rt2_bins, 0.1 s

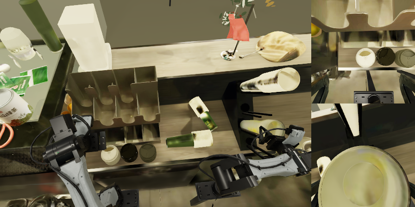R 182 -483 263, 96 -11 -27, -17 -97 -18, 98. L 189 298 325, 49 2 -87, 1 -100 -2, 98. Camera -101 48 962, 57 -3 -82, -9 -100 -2

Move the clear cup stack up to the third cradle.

0 130 128 128 126 128 129 0 128 128 128 128 128 128 0
